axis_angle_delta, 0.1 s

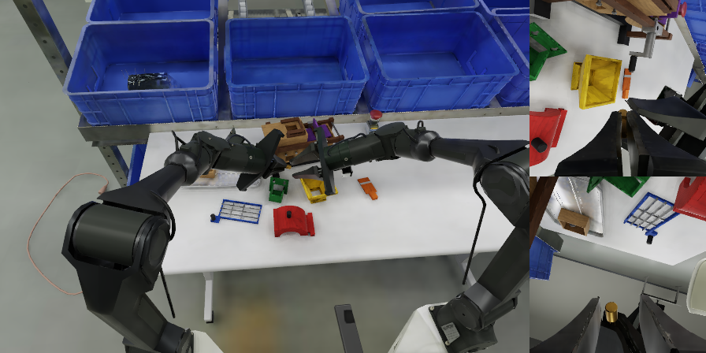R 338 -1 157, 16 86 -49, -95 1 -30, 28. L 343 38 172, 32 -73 -61, 24 -55 80, 4. Camera -137 126 733, 62 -7 -78, -11 -99 0

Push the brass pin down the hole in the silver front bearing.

right position: 0.6 0.5 0.0; rotation: -0.07 -0.79 -0.60 1.1; gripper: 2.8
left gripper: 0.0
